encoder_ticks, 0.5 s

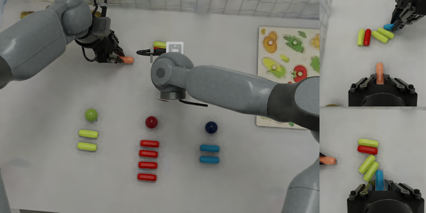R joints 16 72 -86 80 145 -13 53, 517 -15 14, 26 2 -97, 10 -100 0, 26. L joints -16 -62 88 -55 -41 8 47, 560 131 17, 0 -38 -92, -100 0 0, 17. Camera 118 -16 1331, 23 2 -97, 9 -100 0
2231,2864,1072,2958,3695,1895,2647,26,1863,1338,3050,1425,1580,2138,2583,17

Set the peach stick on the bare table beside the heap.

2233,2864,1074,2960,3697,1900,2650,0,1861,1341,3050,1420,1580,2140,2583,33
